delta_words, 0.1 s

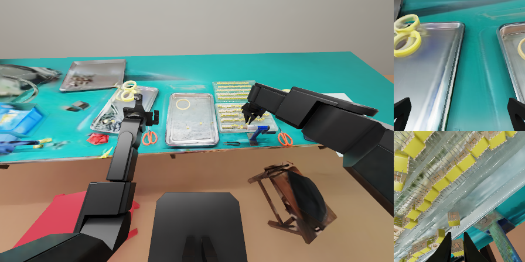R 286 547 382, 0 97 -26, 75 -17 -64, 12. L -244 477 393, -9 52 85, 99 16 1, 99. Base. Camera 596, 1 86 51, 100 -2 0

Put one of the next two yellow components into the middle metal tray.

R left 1 up 17 near 2 tipaway 1 ccw 1 close 5 L right 0 tipaway 0 B500500500
